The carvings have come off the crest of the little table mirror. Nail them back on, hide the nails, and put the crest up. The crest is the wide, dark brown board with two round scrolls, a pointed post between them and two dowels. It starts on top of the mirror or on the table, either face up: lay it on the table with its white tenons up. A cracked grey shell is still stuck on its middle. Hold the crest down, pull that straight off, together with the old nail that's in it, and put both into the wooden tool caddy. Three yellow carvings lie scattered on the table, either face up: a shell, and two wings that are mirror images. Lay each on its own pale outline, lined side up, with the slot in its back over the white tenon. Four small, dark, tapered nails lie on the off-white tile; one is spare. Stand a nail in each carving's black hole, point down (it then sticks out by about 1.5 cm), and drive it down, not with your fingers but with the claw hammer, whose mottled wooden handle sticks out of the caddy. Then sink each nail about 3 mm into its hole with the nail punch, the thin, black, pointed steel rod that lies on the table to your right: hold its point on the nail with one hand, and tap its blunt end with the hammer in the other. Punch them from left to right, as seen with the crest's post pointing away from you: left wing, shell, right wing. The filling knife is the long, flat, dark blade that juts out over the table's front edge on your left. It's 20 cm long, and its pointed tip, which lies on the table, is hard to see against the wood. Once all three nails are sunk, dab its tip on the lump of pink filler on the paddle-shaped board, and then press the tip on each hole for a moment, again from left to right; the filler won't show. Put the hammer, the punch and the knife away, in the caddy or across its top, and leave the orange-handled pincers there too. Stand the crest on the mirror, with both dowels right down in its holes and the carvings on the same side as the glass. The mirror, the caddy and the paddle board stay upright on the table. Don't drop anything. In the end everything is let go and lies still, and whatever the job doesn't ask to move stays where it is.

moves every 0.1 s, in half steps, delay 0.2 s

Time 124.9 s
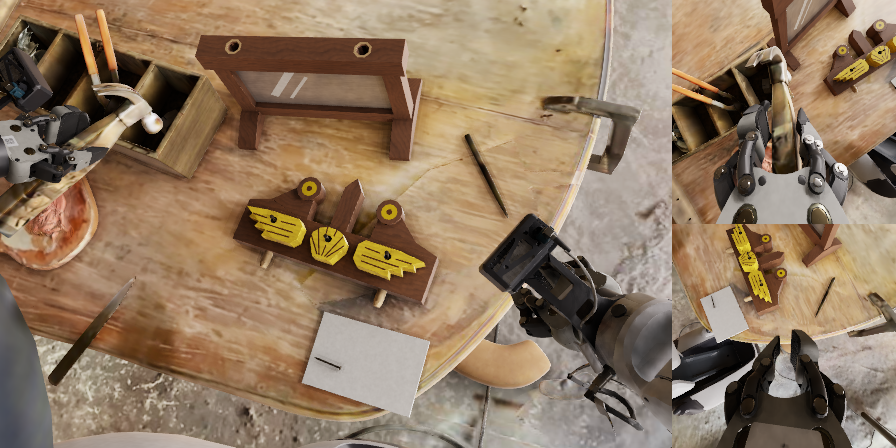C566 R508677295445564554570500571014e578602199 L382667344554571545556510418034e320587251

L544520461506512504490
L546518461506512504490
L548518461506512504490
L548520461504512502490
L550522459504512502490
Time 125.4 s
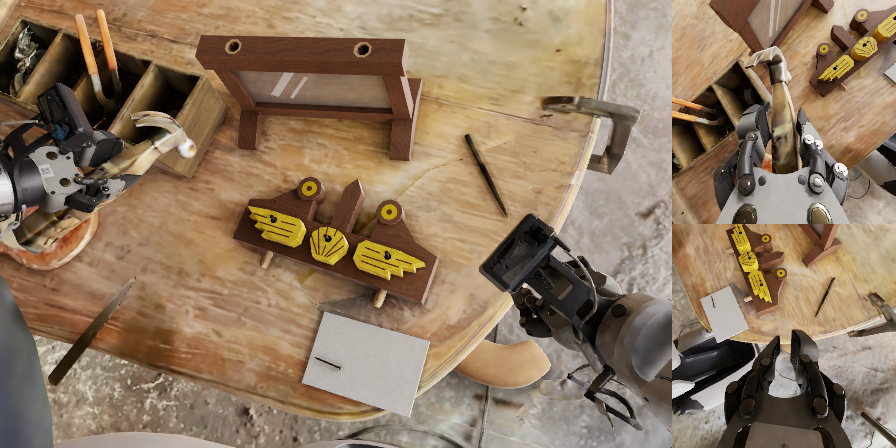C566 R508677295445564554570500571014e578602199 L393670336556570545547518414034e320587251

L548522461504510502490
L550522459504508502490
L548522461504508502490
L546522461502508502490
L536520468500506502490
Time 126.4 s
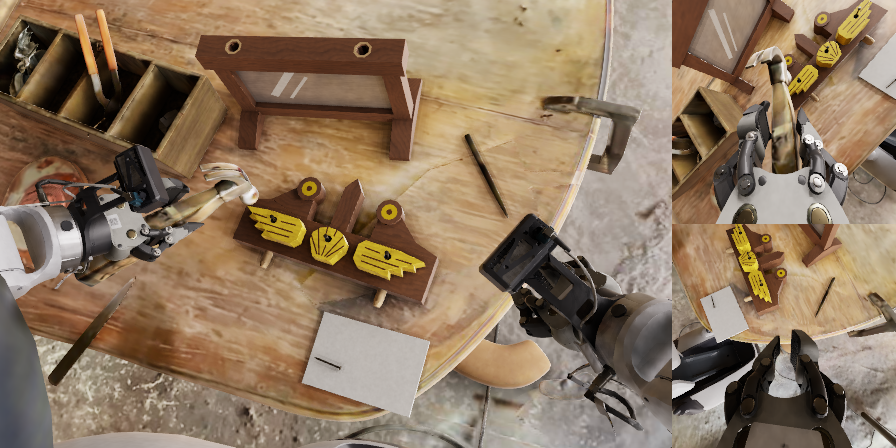C566 R508677295445564554570500571014e578602199 L411677323559569542537524410034e321590256

L515508485
L513506487500504500490
L513506485
L511508487502502502490
L509506489
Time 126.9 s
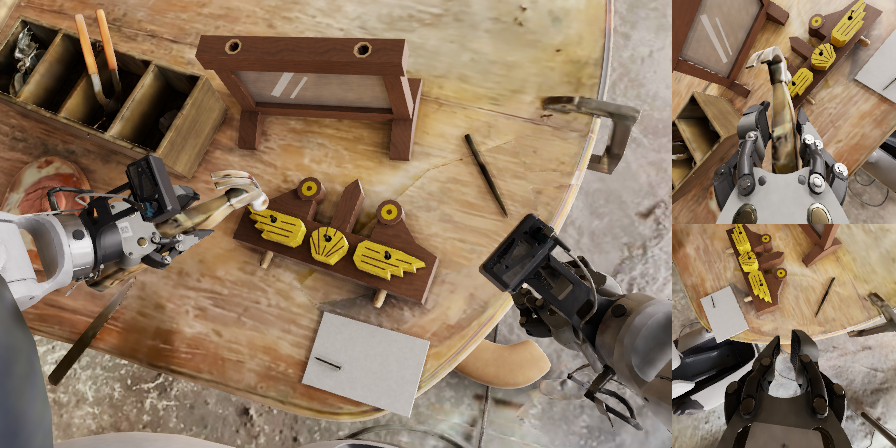C566 R508677295445564554570500571014e578602199 L414679321560568542535525410034e322591258

L507504492
L504502494
L502502496
L502504496
L500504496
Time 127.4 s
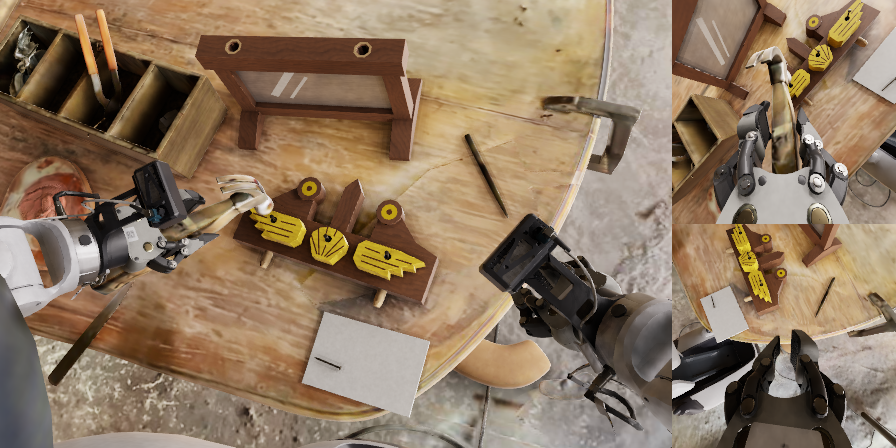C566 R508677295445564554570500571014e578602199 L415679320559568542535526410034e322592258

L500502496
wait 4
L500530498
L500560498
L500548494
L500518496
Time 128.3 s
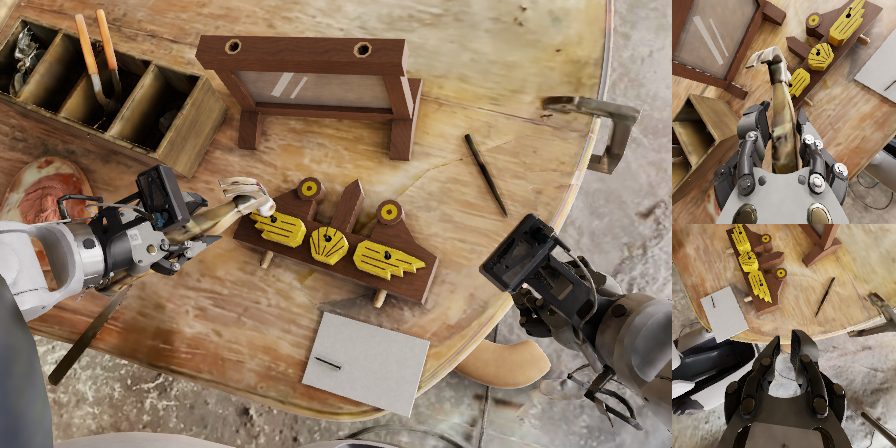C566 R508677295445564554570500571014e578602199 L415683319559568543535527410034e322592259

L500474498
L500444498
L502480504
L502528508
L498556498
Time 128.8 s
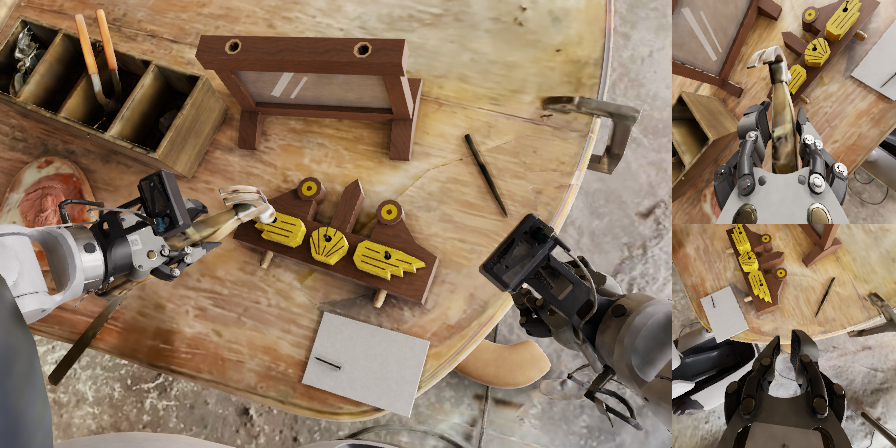C566 R508677295445564554570500571014e578602199 L415681319560568543535526410033e323593260

L500534498
L502514498
L498508496
L500470496
L500434496
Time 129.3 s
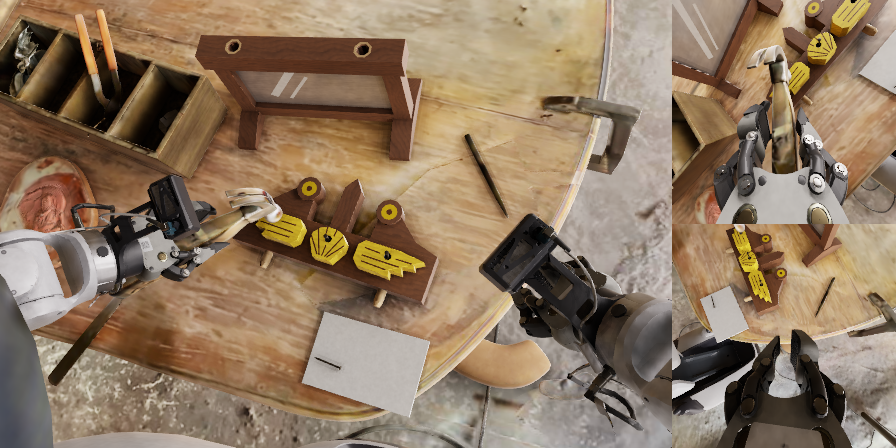C566 R508677295445564554570500571014e578602199 L415688319560568543535526410033e323594261

L502442506
L503474510
hold
hold
L498528502492494502490
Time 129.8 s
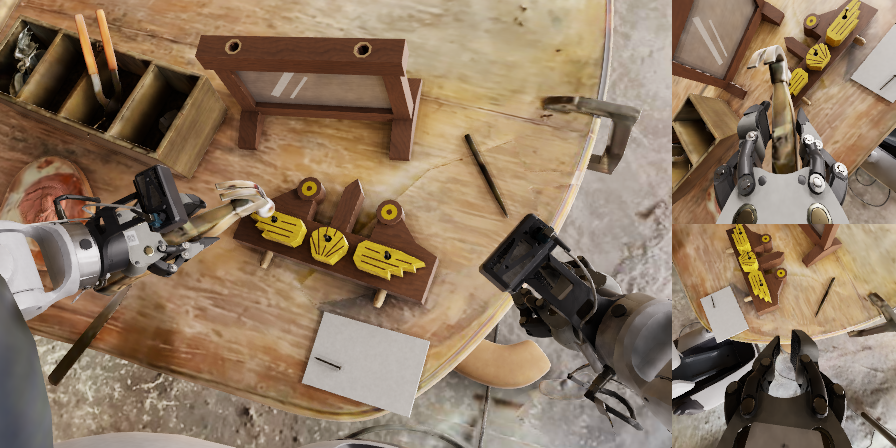C566 R508677295445564554570500571014e578602199 L415680319559569542534526410033e322592259

L498560502488490507490
L500560498489492509490
L502530494492498504490
L502510496
L500468496
L500430496
